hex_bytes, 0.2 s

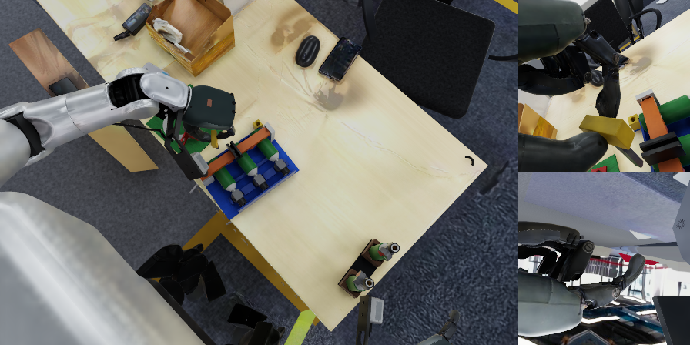R 312 728 -82, 48 82 32, 64 -57 52, 97, tips 24 51 126, -1 198 134, -23 94 76, -48 99 82, -69 120 74. L -98 734 309, 1 100 -3, -100 1 -5, 9, tips 20 -67 81, 8 -126 132, -18 -102 65, -33 -120 76, -54 -128 64. Camera 901, 0 95 30, 100 0 0

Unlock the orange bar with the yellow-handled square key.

80080080080080080000080080080080080080080080080080080080080080080095F9508867C37A89B0FFF800800800800800800800800800800800800800800800
